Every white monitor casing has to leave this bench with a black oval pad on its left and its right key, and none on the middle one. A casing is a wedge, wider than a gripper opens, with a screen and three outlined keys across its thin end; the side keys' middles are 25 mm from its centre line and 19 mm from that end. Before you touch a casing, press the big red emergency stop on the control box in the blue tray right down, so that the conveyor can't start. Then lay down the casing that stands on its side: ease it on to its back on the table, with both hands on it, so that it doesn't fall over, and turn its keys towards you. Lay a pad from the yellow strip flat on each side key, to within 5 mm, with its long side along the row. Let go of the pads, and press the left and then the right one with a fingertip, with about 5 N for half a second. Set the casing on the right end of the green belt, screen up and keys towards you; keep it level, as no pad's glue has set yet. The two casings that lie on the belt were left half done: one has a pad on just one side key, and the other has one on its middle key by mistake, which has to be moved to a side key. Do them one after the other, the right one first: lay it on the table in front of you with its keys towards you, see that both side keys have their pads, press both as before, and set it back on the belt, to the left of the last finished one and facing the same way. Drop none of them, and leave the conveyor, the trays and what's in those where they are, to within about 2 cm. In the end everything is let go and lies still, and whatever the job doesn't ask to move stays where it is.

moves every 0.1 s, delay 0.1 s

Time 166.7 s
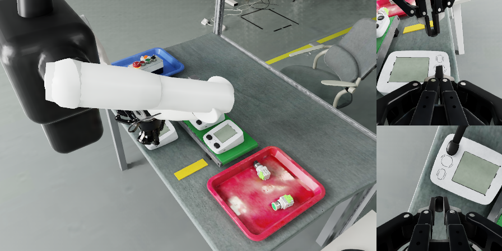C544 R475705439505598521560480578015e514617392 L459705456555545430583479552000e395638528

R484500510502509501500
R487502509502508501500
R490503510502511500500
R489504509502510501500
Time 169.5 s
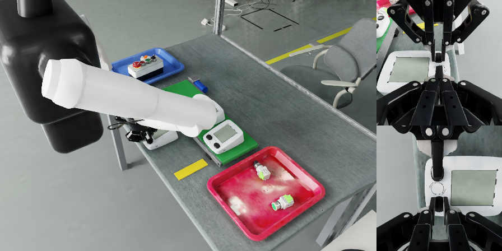C544 R469713446513596525583475549015e505632396 L459705456555545430583479552000e395638528

R500500499500500500516
R500500499500500500510
hold
hold
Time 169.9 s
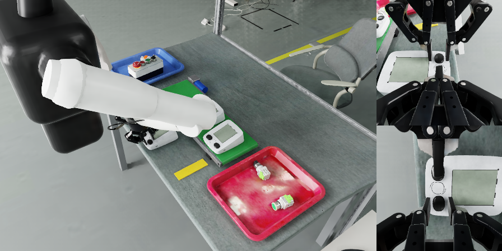C544 R469713446514596525583475549029e505632395 L459705456555545430583479552000e395638528

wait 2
R507491497500496501500
R514483493499493502500
R529484492499493501471
R536488493500492501471
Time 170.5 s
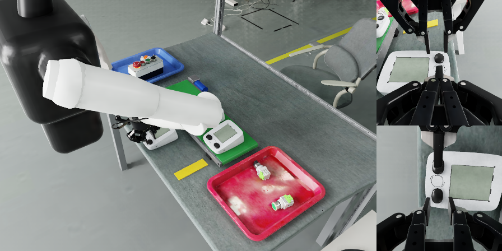C544 R472709444509597525580478556023e509627392 L459705456555545430583479552000e395638528

R536491493500494501484
R535492492500495501500
R534493493499495501500
R531493494499496500500
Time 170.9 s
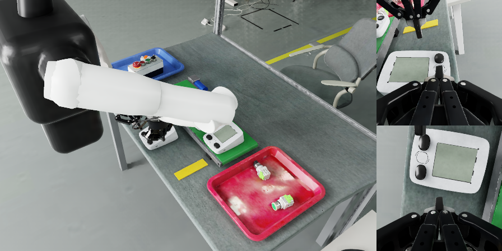C544 R484706441502597525574481565000e515618384 L459705456555545430583479552000e395638528

R525494496500496499500
R515497497
R512498498500499500500
R511498498500498501500
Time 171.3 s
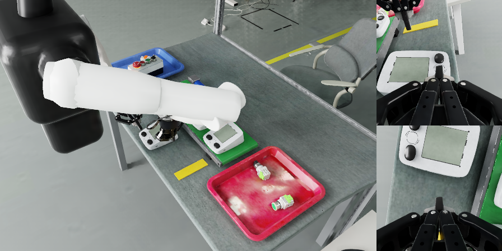C544 R491704440501597525571482568000e518612380 L459705456555545430583479552000e395638528

R514497497500498500500
R512497498
R511498498499499499500
R509498499
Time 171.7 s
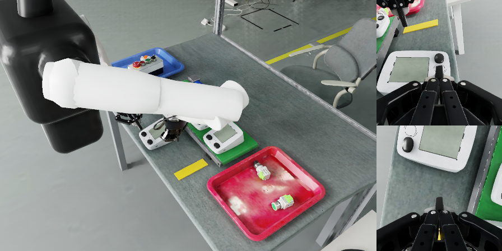C544 R495704439499597525569483571000e518610378 L459705456555545430583479552000e395638528

R509498499500499500500e501498494
R508498499e501499493
R506499499
R503500500
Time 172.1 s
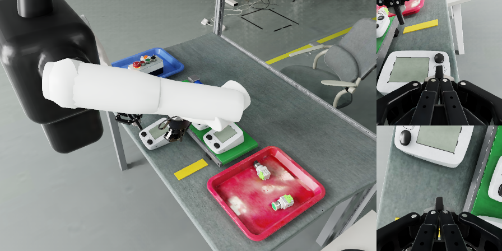C544 R498703438498597524568483572000e519609377 L459705456555545430583479552000e395638528

hold
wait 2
L503503496
L506506493
L506508493
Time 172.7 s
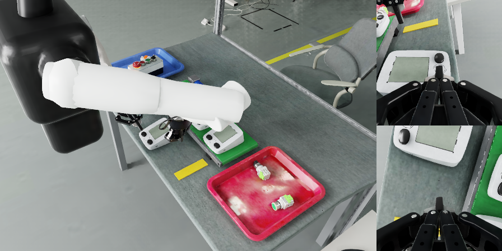C544 R498703438499597524568483572000e519609377 L460705455555545430583479552000e395639528

L504508496
L501506500
L499505503
L498504504
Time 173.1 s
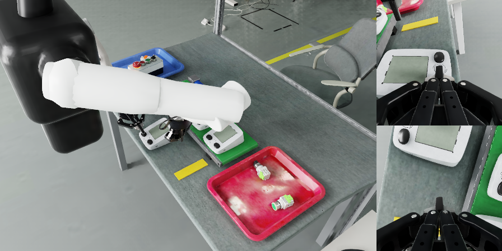C544 R499703438499597524568483571000e519609377 L461708454555545430583479552000e397641526

L497504504
L497505504
L496506505
L497505504
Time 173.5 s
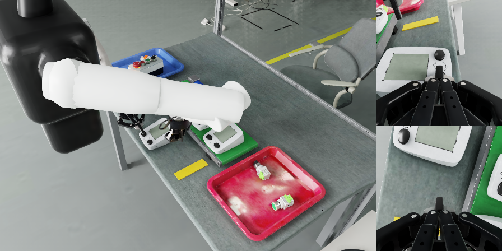C544 R499703438499597524568483571000e519609377 L461709455556544429583479552000e396641526

L497505504
L497505504
L497505504
L497505503
L497505503
L499502500
L501498496
L504495492
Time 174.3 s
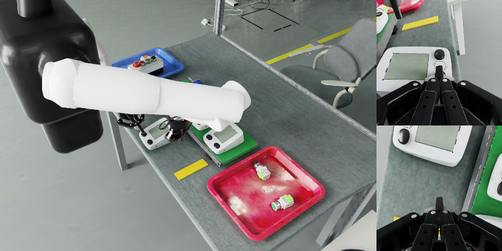C544 R499703438499597524568483571000e519609377 L461709455556545430583479552000e396641526

L506492489
L512493480
L517496475
L517497473
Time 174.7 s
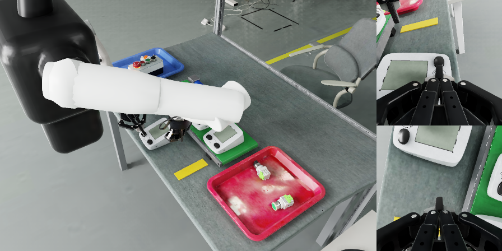C544 R499703438499597524568483571000e519609377 L463708450555546431583480552000e399642524

L515499475
L509499485
L502500496
L499503503
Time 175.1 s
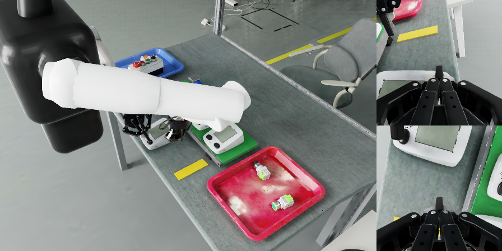C544 R499703438499597524568483571000e519609377 L468708443555546430583479552000e404645520

L498503504
L498503503
L497504504
L497505505
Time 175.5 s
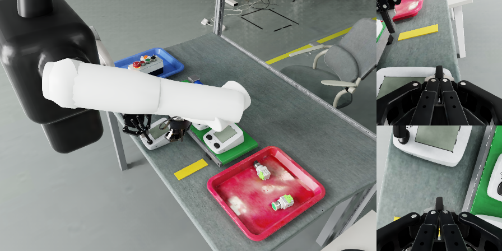C544 R499703438499597524568483571000e519609377 L467709445555544430583479552000e403645520

L497505505
L498505504
L498505504
L498505504
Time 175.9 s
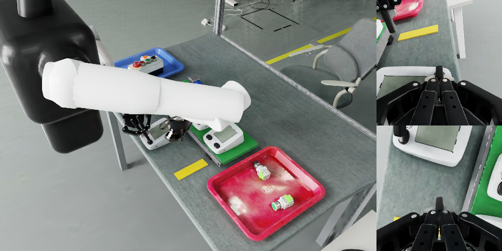C544 R499703438499597524568483571000e519609377 L467709445556544429583479552000e403645520

L498505504
L498505504
L500501500
L502498496
L504495492
L506491489
L505492492e500503497
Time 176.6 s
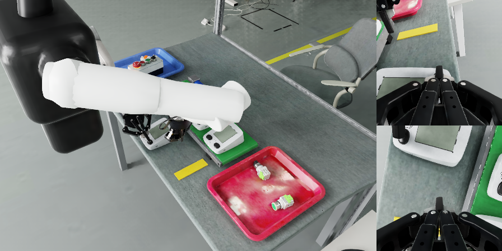C544 R499703438499597524568483571000e519609377 L468708444555546431583480552000e403645520

L503495496e498503498
L500499497
L500498498
L501498499
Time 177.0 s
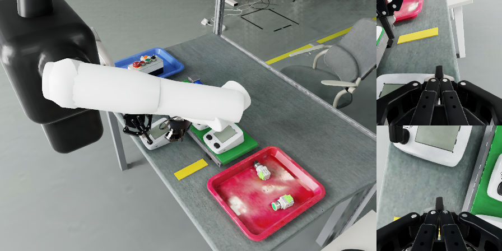C544 R499703438499597524568483571000e519609376 L468707442555546430583480552000e403646520

L501498499
L501498499
hold
R495501501504504500500 L499495502505499503540
R490502502508508501500 L498491506510497506540
R485504499510511502500 L499492513512496506540
R485504500510512502500 L500496519512496507540
R484504499510512503500 L500498522512496508535
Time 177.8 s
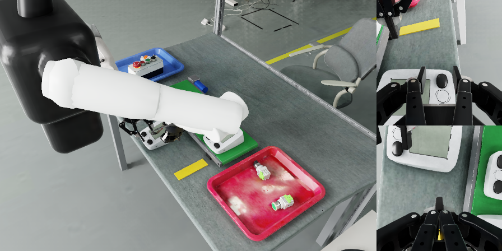C544 R495704439502593537576475559000e517614372 L467705445553560440582479553049e404643522

R484504500510512502500 L501498523513496507521
R483505499510512502500 L501498522513496507507
R483504500510512502500 L501499522513496507500
R483504499510512503500 L501499523513497507500
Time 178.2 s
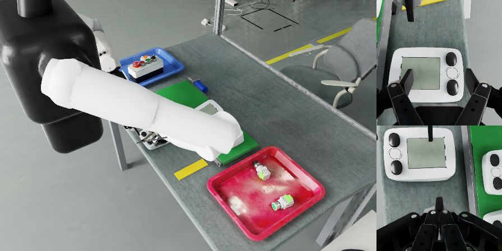C544 R490705440509586550586468540000e514622367 L467705455548576457582479554077e406639525

R483504500510511503500 L500499522512497507500
R487504499506506502500 L501498512507498504500
R487503500505505502500 L501498509506498503500
R489501502507507501500 L500500512508497504500e503500499
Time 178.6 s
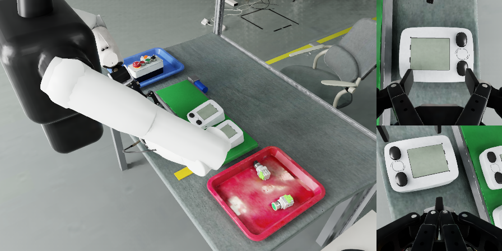C544 R486706440515579559591465523000e510630364 L467705462543586471581478554077e409636526

R487502502506507502500 L500499512507498504500
R491502501504504502500 L499499506504499503500
R493502501503503501500e490513492 L501499505503499502500
R495501501503504500500e488514490 L501500506504499502500
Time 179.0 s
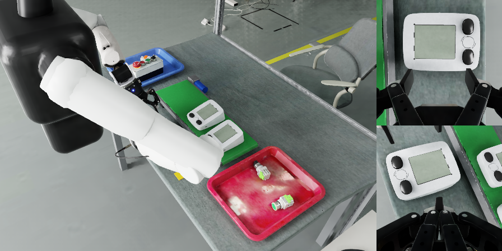C544 R483706441519575564593465513000e507635363 L467706467539590480581478554077e410635526

R494504498502504501500 L501500507504499502500
R495503499503504501500 L500500507504499503500
R495501501503504501500 L499500507504499503500
R494501501503503501500 L500500505504499502500
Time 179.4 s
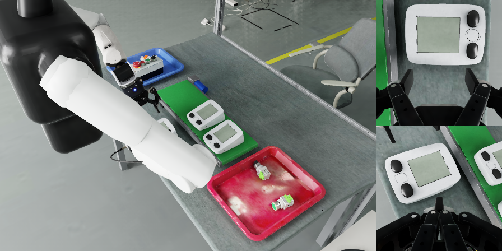C544 R481707441523572566593465506000e503639360 L467706469536592486581477554077e412635526

R496500501e491508492 L500500503
R498500501e493506493
R499502498
hold
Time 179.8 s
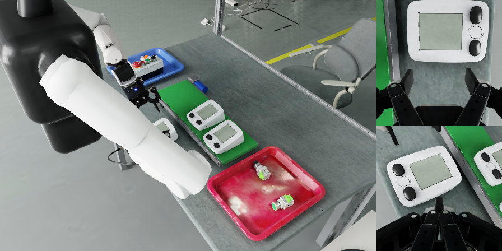C544 R480707441524570567594465503000e500642358 L467705470535593488581477554077e412634526

hold
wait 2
R500511500 L500511500
R500521501 L500522499
R497524501 L499525497
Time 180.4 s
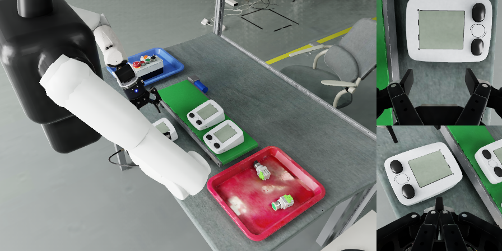C544 R481710441524570567594465503000e499643358 L467708471535593489580476555077e413635525

R496522502e485514498 L499523496
R495513503e487511497 L500513495
R493506503 L501505494
R495501504 L502501495
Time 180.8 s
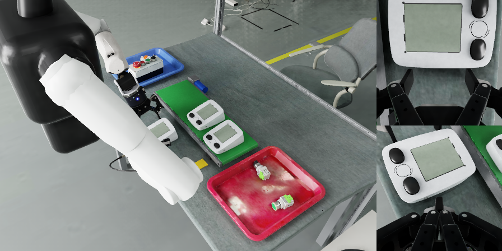C544 R480717442524571566594465503000e495647358 L467716470534593489581477554077e413639522

R496500504 L502501496
R497499504 L502500495
R496498506 L502499494
R496497507 L502497493
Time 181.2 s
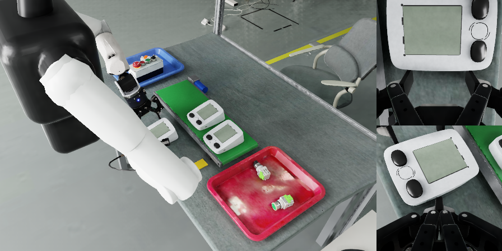C544 R480718442524571566594465503000e494648359 L468716469534593490581477554078e414639521

R495495508e495504500 L503495491
R495491508e496503498 L503492491
R494487506 L503488491497501499500
R495477507502498501500 L504479491497501498500
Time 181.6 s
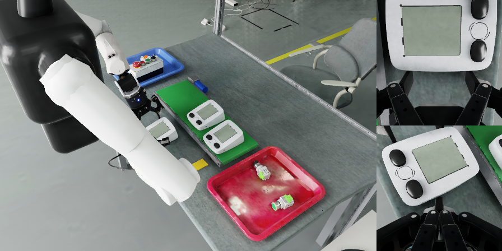C544 R480717442525572564594465503000e494648358 L468715469533594491580477555078e414639522

R495469508503498501500 L504471492498501498500
R496465508504498500500 L505467493498501498500
R496465508504498500500 L505467493497501498500
R496476508503498500500 L505479493497501498500
